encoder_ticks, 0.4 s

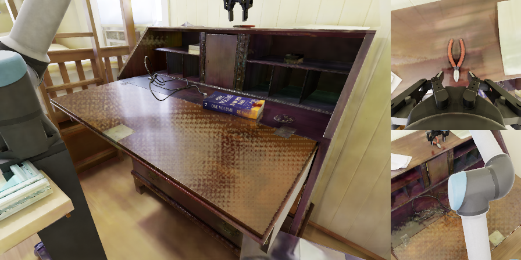R joints -200 -54 49 -94 -88 -10, 782 -133 292, 17 -2 -99, -16 -99 0, 64. Camera -31 -644 271, 65 60 -47, 68 -74 0
-228,1431,2606,974,1048,1929,64

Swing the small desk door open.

-229,1226,2891,799,1061,1931,85
